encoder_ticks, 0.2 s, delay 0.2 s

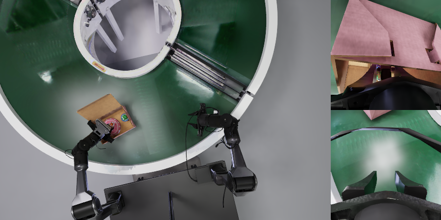R joints -8 97 -63 47 64 78, 341 -216 126, 23 63 -74, 94 -34 -1, 37. L joints 4 108 -72 -36 49 81, 407 221 72, 37 -45 -81, 82 57 6, 28. Camera 380 -85 1189, 4 -2 -100, -26 -97 1
1959,3156,1332,2580,2779,2936,37,2093,3276,1230,1639,2609,2970,28

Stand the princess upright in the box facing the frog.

1959,3156,1332,2580,2779,2936,38,2091,3276,1233,1645,2612,2966,40
